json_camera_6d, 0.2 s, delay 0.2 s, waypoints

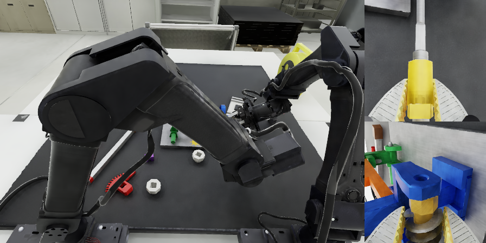R 166 7 688, -88 35 32, 47 67 57, 27. L 166 115 550, 22 12 97, 96 -18 -19, 18. Camera 522, 4 -76 -65
{"right": {"position": [0.166, 0.007, 0.688], "rotation": [0.017, -0.653, 0.757, 0.469, 0.674, 0.570], "gripper": 0.027}, "left": {"position": [0.166, 0.115, 0.550], "rotation": [-0.153, -0.976, 0.153, 0.964, -0.181, -0.193], "gripper": 0.018}}

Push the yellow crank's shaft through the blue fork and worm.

{"right": {"position": [0.166, 0.007, 0.688], "rotation": [0.019, -0.653, 0.757, 0.473, 0.673, 0.569], "gripper": 0.000}, "left": {"position": [0.156, 0.113, 0.562], "rotation": [-0.132, -0.985, 0.111, 0.977, -0.149, -0.153], "gripper": 0.000}}
